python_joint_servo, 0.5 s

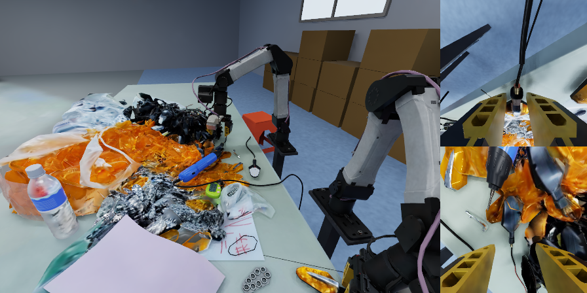R joints -1 98 71 -59 -6 -67, 320 -216 94, 8 11 -99, 92 -40 3, 61. L joints 72 98 52 -50 19 -71, 127 448 23, 28 -19 -94, 58 81 1, 30. Camera 421 641 503, -11 -87 -49, -99 13 -1
right.servo_j([-0.011, 1.705, 1.244, -1.032, -0.107, -1.167])
right.gripper.move(0.061)
left.servo_j([1.253, 1.706, 0.903, -0.864, 0.328, -1.245])
left.gripper.move(0.030)

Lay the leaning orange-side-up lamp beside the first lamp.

right.servo_j([-0.014, 1.702, 1.234, -1.055, -0.124, -1.168])
right.gripper.move(0.060)
left.servo_j([1.252, 1.714, 0.903, -0.885, 0.332, -1.246])
left.gripper.move(0.019)
